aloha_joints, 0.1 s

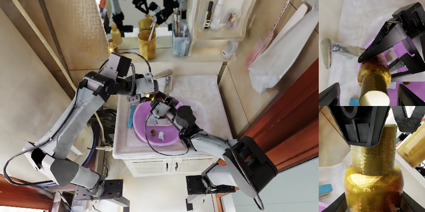R joints 33 74 26 51 -2 -42, 328 -26 247, 81 58 5, 40 -62 67, 45. L joints -30 87 96 -59 19 56, 306 7 311, 36 -59 -72, -91 -8 -40, 59. Camera -134 -32 870, 55 -1 -83, -5 -100 -2
[-0.527, 1.510, 1.674, -1.029, 0.336, 0.976, 0.61, 0.582, 1.296, 0.447, 0.894, -0.034, -0.734, 0.46]

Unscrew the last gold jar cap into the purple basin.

[-0.528, 1.537, 1.635, -1.019, 0.315, 0.970, 0.61, 0.582, 1.296, 0.447, 0.894, -0.034, -0.734, 0.00]
